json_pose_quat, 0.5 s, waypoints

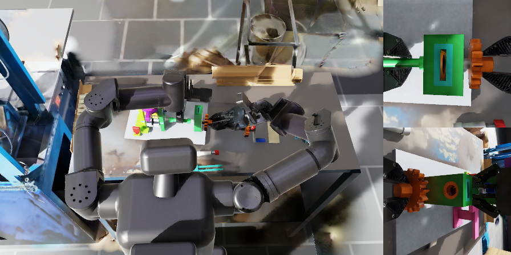R 440 -167 60, 10 86 -49, 99 -12 0, 22. L 457 -32 67, -1 0 -100, -99 12 1, 14. Camera -323 -65 1276, 52 -1 -85, -2 -100 0
{"right": {"position": [0.440, -0.167, 0.060], "rotation": [0.334, -0.648, -0.572, -0.376], "gripper": 0.022}, "left": {"position": [0.457, -0.032, 0.067], "rotation": [0.003, 0.665, -0.747, -0.006], "gripper": 0.014}}

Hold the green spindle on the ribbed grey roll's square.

{"right": {"position": [0.441, -0.160, 0.061], "rotation": [0.335, -0.647, -0.573, -0.375], "gripper": 0.009}, "left": {"position": [0.456, -0.033, 0.068], "rotation": [0.003, 0.665, -0.747, -0.005], "gripper": 0.034}}
